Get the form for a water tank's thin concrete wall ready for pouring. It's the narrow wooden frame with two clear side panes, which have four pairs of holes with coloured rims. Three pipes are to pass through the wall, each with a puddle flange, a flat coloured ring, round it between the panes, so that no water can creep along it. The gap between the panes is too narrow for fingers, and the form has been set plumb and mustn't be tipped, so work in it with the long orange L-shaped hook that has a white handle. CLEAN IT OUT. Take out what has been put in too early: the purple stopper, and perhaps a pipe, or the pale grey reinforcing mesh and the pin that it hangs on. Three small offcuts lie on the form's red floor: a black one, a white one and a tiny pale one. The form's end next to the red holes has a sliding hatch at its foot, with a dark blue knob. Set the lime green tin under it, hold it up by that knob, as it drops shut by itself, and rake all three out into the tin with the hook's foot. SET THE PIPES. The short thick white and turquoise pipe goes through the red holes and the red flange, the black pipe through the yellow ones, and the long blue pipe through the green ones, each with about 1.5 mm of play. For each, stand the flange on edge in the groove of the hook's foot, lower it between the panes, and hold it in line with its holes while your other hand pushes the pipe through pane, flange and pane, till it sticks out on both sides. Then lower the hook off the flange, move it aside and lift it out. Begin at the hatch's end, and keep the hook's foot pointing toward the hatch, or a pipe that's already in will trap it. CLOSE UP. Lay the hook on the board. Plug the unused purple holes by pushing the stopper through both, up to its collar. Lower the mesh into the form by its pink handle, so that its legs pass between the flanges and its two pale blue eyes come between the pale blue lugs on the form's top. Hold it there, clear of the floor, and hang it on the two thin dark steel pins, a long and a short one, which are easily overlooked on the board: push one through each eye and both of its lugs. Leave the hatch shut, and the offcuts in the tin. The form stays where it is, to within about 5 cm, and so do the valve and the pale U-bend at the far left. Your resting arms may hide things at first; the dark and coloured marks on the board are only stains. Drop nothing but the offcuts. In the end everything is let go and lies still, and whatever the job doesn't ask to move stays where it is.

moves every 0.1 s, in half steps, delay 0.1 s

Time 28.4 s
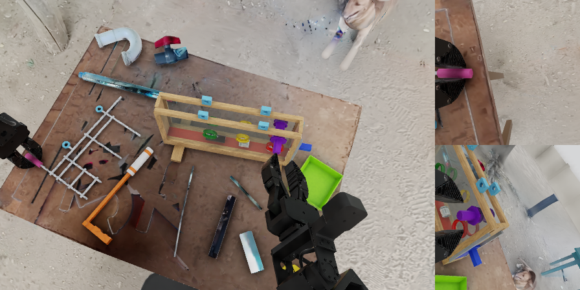C567 R531673315496539592584551482036e579643183 L385711328498600498554502584013e369612255

L500500500
hold
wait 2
L500500500500500500521
L500500500500500500521
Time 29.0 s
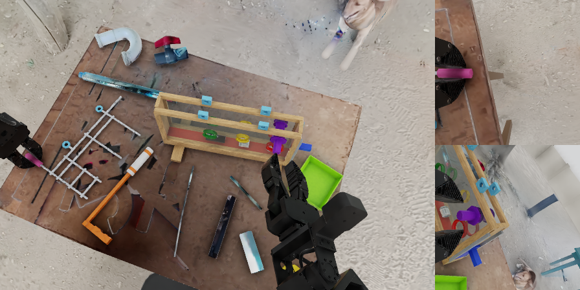C567 R531673315496539592584551482036e579643183 L385711328498600498554502584014e369612255

L500500500500500500519
L500500500500500500508
hold
hold
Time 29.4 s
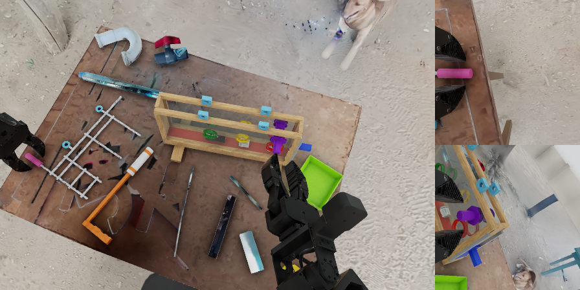C567 R531673315496539592584551482036e579643183 L385711328498600498554502584033e368612255

hold
R500506516 L503470503
R497514531498498499500 L508440508
R497512531 L507442513
R497510531500498500495 L522470524506496499500
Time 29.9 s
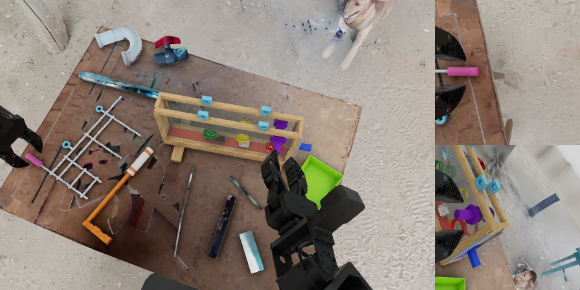C567 R531675319496540592584550482036e578644186 L386704329498600498554503584033e368610255

R496514534500498500495 L537490535507494496500
R497514531 L552496546507494496500e510494535
R496510526 L553498549507492496500e513498540
R495508513 L551500550507494496500
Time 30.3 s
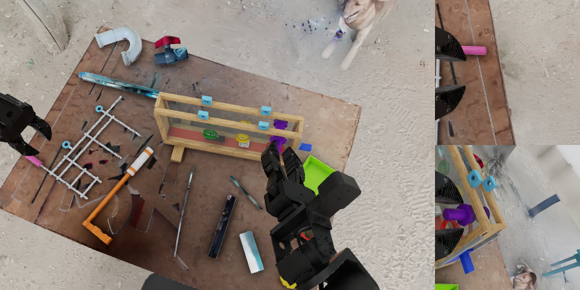C567 R531677325496540592585550482032e576646190 L393702336500600502550498587033e369610258

R495504505 L554502549507494496500
R496502501499500502467 L553502551507492496505
R496502501499500502467 L555500553509492496505
R496500501500500500476 L553500553509492496505
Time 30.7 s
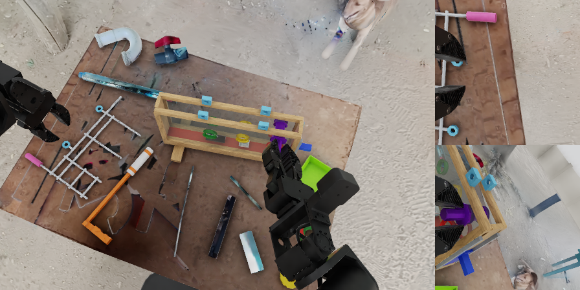C567 R530678326495540592584551482020e575646192 L403702346502600507545492589035e374615264

R500502500500500498483 L555500551507494496500e534524531
R500502500500500500483 L553502551507494496500e534520533
R500502500500500500483 L551500552507492496500
R496502484 L553502551507492496500
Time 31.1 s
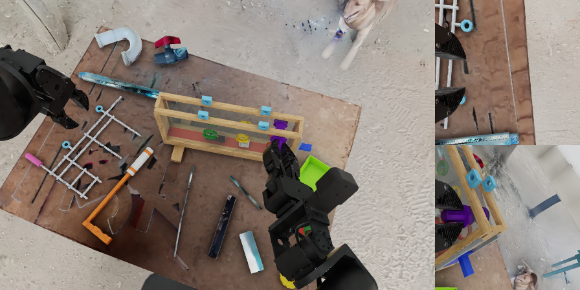C567 R530678326495540592585550482017e575646191 L414703356504599513540487590038e381621270

R494502466 L553500551509492496500
R492502455 L553500551509492494500
R490502455 L553500551507492494500
R490502455 L553500551507492496505
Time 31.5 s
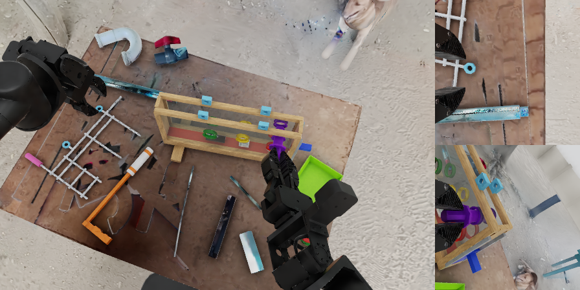C567 R529678320496540592585550482017e576645187 L424703366506598518535481592038e390626275

R490500455 L553500551507492496505
R492504455500496498490 L553502549507494496505
R493508454499492494490 L551500550507494496500
R499520451497482486490 L540500540506494499500
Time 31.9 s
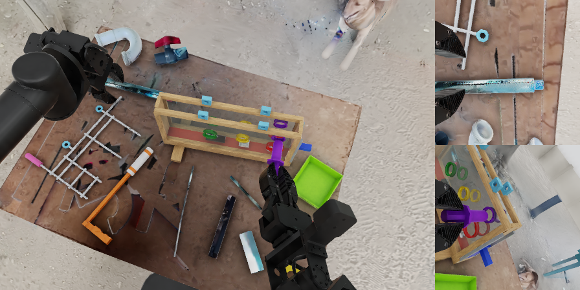C567 R528678312495540592585549483017e578643181 L434704375508597523529475592043e399629281

R502528448497474480490 L530500530504494499500
R509534449496472474490 L516500515e511494512
R506534447494470475490 L506500507e497492507
R505532450497470476490
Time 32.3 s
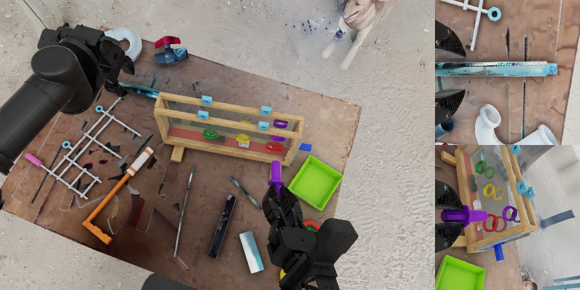C567 R529684302486544589593536497017e587636177 L439704380508596526526473593044e405629284

R509530451497472476490
R507532449497472476490
R507530451497470476490
R507532451497470476490
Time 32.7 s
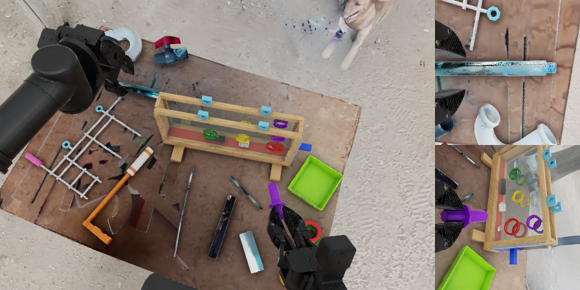C567 R531691292476549584597520516017e595628175 L439704380508596526527473593044e405628285

R507530451496472474490
R506532454497474476490
R503532460496476482490
R502524475498486490490
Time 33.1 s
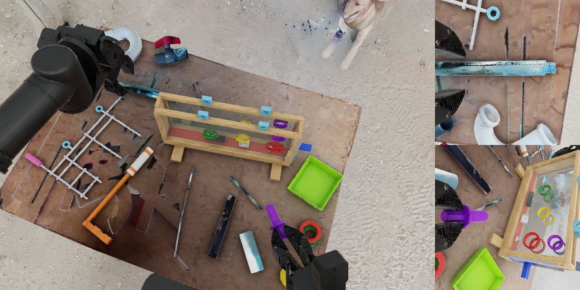C567 R532698283469556577594504534017e599622174 L439704380507596526526473593044e405628285

R504524489499494494490
R499526494
R497526497
R497522497
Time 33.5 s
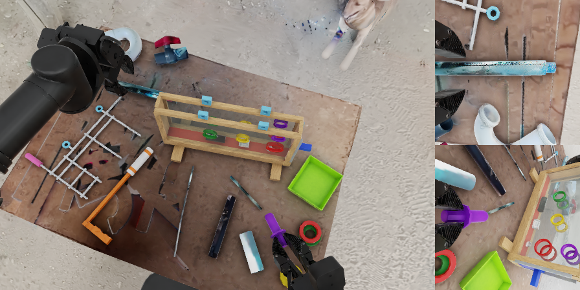C567 R533703281468558575592501538017e599622174 L439704380507596526526473593044e405628285

R497516495
R495514495
R493512497
R495512497
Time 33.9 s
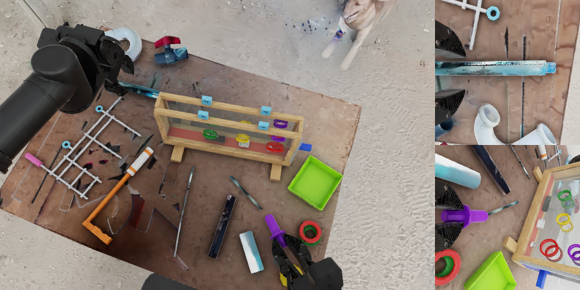C567 R533706281468558575592501538017e598623174 L439704380507596526526473593044e405628285

R495510497
R495512495
R493510496
R495506495
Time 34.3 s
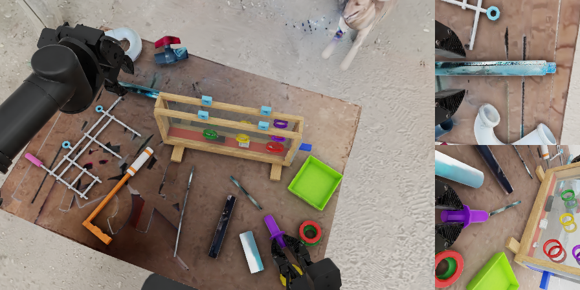C567 R533708281468558575592501538017e597624174 L439704380507596526526473593044e405628285

R495502497
R495502497500498500515
R495500495500498500515
R497500495498498500514
